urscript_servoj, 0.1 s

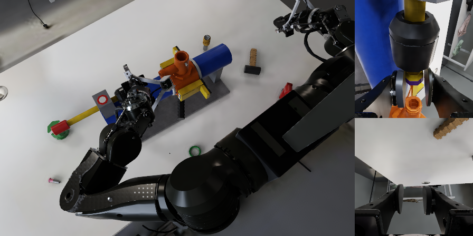R joints -7 53 18 75 54 15 -41, 313 -470 156, 76 -11 -64, 15 99 1, 35. L joints -48 -44 63 121 -13 -28 61, 343 89 219, 66 -33 -68, 71 -4 71, 23. Camera -6 206 852, 30 -21 -93, -58 -82 0
servoj([-0.1228, 0.9166, 0.3149, 1.3029, 0.9474, 0.2657, -0.7152]) # right
rq_move(149) # right
servoj([-0.8389, -0.7654, 1.1028, 2.1200, -0.2237, -0.4842, 1.0665]) # left
rq_move(184) # left

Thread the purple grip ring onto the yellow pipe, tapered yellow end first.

servoj([-0.8398, -0.7919, 1.1006, 2.1202, -0.2233, -0.4921, 1.0373]) # left
rq_move(222) # left
